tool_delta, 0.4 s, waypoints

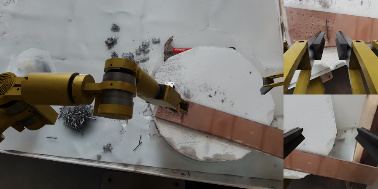R 416 731 284, -1 100 0, 100 1 -7, 91. L 85 722 229, 39 92 7, 88 -36 -31, 21. Camera 896, -5 93 37, 100 6 0

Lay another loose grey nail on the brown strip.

R500500500 L509509461499501501501
